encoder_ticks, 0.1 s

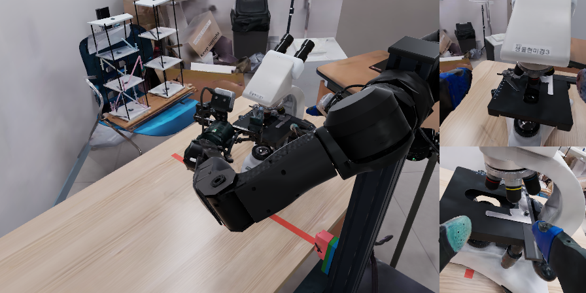R joints -40 11 -18 124 -21 -24 -9, 246 -124 235, 98 -5 -18, 1 -95 33, 59. L joints -50 -43 75 76 -47 -39 -31, 342 1 295, 26 -96 8, -97 -26 1, 93. Camera -135 617 768, 53 -59 -61, -75 -66 0
1595,2174,1843,3454,1805,1772,1951,59,1483,1554,2897,2909,1518,1610,1699,93

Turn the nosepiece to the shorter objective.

done
